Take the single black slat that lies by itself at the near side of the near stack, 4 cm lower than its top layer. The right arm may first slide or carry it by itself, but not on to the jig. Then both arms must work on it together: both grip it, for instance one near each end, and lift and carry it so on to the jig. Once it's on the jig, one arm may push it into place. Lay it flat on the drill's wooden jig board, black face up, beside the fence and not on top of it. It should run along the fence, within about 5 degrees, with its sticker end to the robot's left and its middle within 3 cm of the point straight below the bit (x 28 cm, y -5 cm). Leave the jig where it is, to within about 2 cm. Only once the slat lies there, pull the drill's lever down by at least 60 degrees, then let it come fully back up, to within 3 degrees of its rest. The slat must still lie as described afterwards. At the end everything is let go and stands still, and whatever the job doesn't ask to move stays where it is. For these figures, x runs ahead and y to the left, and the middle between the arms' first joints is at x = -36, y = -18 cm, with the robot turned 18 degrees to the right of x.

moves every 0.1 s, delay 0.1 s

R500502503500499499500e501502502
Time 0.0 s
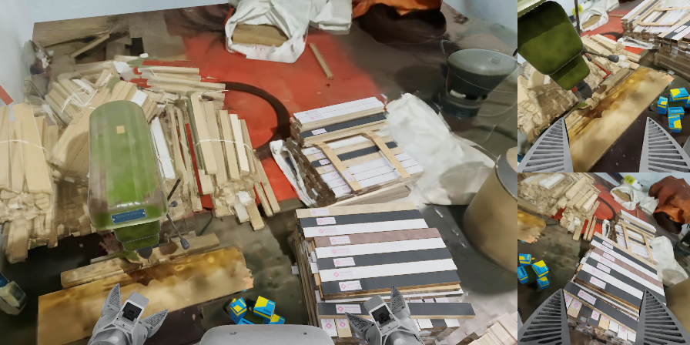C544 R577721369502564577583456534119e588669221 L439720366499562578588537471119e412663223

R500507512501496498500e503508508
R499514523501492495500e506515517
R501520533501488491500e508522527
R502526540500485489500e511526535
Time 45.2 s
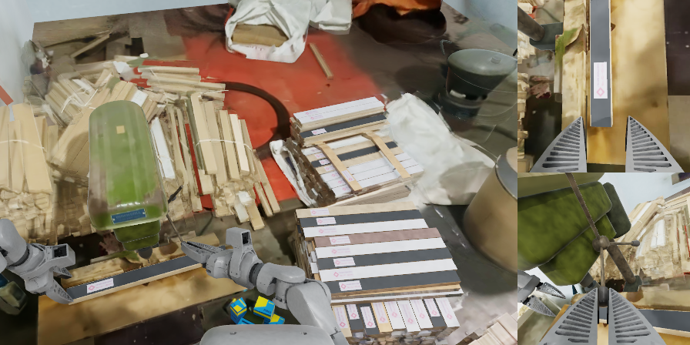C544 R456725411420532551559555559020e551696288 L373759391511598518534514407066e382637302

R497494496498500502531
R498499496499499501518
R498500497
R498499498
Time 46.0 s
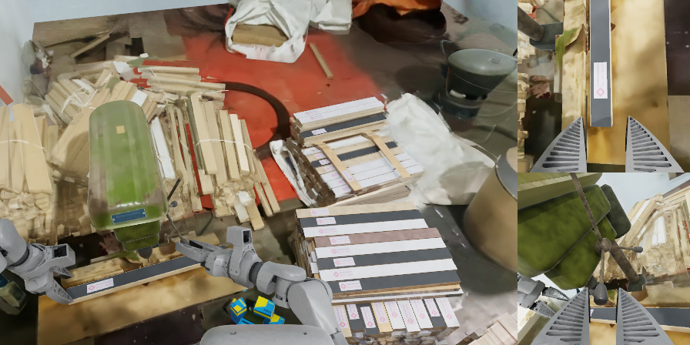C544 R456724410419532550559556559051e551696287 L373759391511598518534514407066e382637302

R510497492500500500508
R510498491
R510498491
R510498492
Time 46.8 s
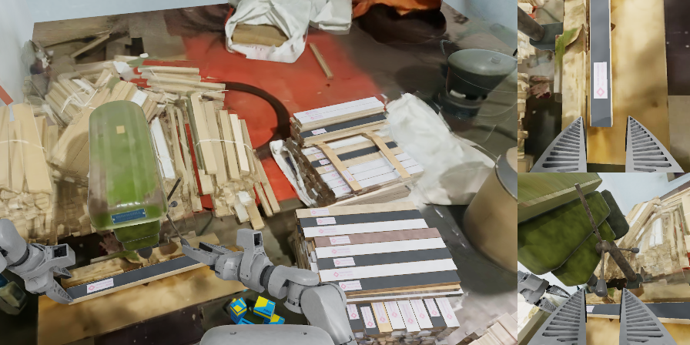C544 R463721406420532550559556559056e554697283 L373759391511598518534514407066e382637302

R506491494500500500507
R504490496500500500508
R502489498500500500505
R500488499500500500507
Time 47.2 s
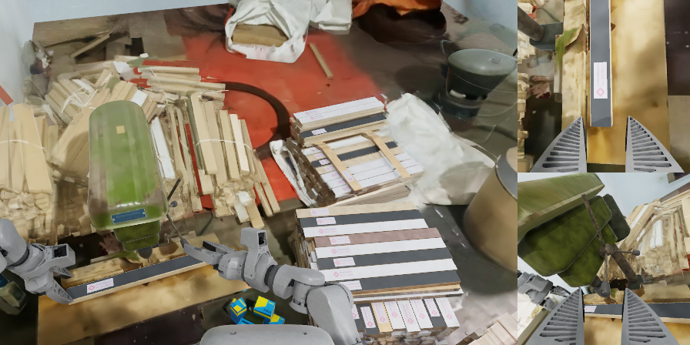C544 R464717405419532550558556559065e555697282 L373759391511598518534514407066e382637302

R500487499500500500505
R500491500
R500496501
R500498501
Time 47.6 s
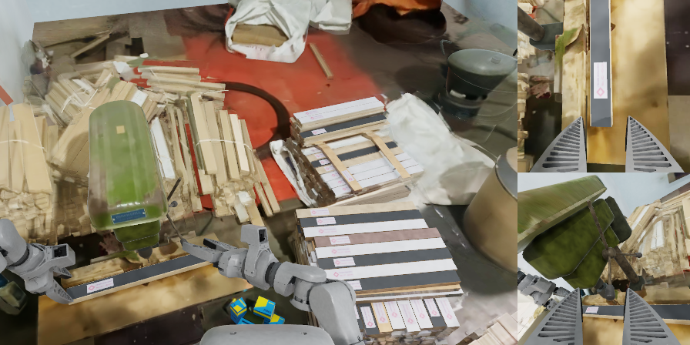C544 R464714404419532550558556559069e554697283 L373759391511598518534514407066e382637302

hold
hold
hold
hold
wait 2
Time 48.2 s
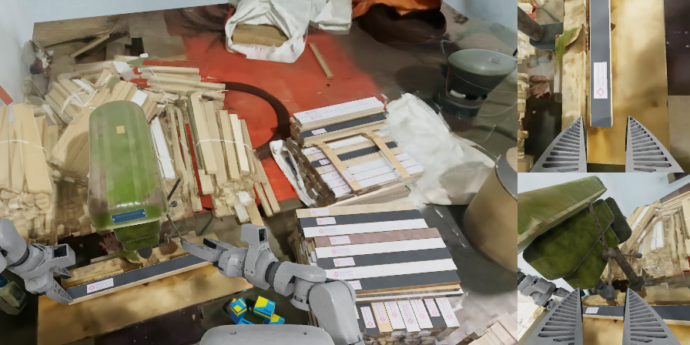C544 R464714405419532550558556559069e554697283 L373759391511598518534514407066e382637302

hold
hold
hold
hold
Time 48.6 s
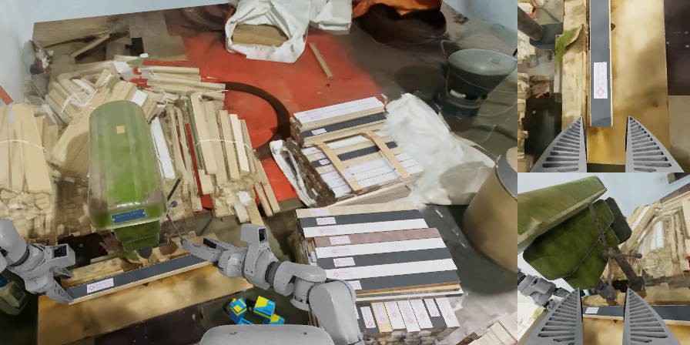C544 R464714405419532550558556559069e554697283 L373759391511598518534514407066e382637302

hold
hold
hold
hold
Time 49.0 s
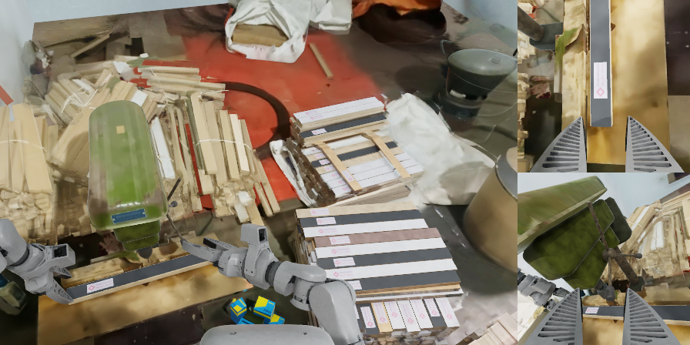C544 R464714405419532550558556559069e554697283 L373759391511598518534514407066e382637302

hold
hold
hold
hold
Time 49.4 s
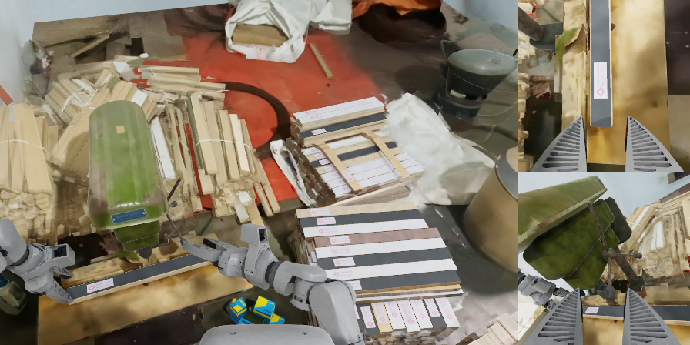C544 R464714405419532550558556559069e554697283 L373759391511598518534514407066e382637302

done
